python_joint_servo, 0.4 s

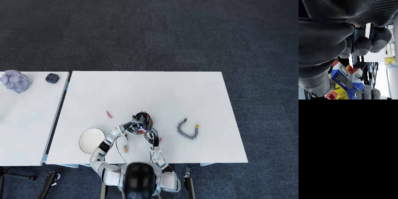R joints 10 -18 38 -21 3 -16 -30, 252 -6 229, 14 72 68, 87 -42 27, 29, tips -40 73 130, -38 115 129, -32 75 77, -47 78 73, -57 81 60. L joints -18 44 -30 -3 -31 -15 -27, 269 26 218, -45 -89 1, 86 -43 27, 51, tips 10 66 135, 8 131 131, 14 81 76, 29 84 75, 42 84 66. Camera -6 -28 1121, 48 2 -88, 8 -100 2
right.servo_j([0.183, -0.321, 0.668, -0.360, 0.049, -0.278, -0.521])
right.gripper.move(0.029)
right.move_thumb(-0.040, 0.073, 0.130)
right.move_index(-0.038, 0.115, 0.129)
right.move_middle(-0.032, 0.075, 0.077)
right.move_ring(-0.047, 0.078, 0.073)
right.move_little(-0.057, 0.081, 0.060)
left.servo_j([-0.314, 0.774, -0.521, -0.057, -0.545, -0.268, -0.472])
left.gripper.move(0.051)
left.move_thumb(0.010, 0.066, 0.135)
left.move_index(0.008, 0.131, 0.131)
left.move_middle(0.014, 0.081, 0.076)
left.move_ring(0.029, 0.084, 0.075)
left.move_little(0.042, 0.084, 0.066)

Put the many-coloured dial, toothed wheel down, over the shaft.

right.servo_j([0.176, -0.316, 0.671, -0.357, 0.041, -0.266, -0.523])
right.gripper.move(0.000)
left.servo_j([-0.315, 0.775, -0.520, -0.058, -0.544, -0.265, -0.469])
left.gripper.move(0.010)
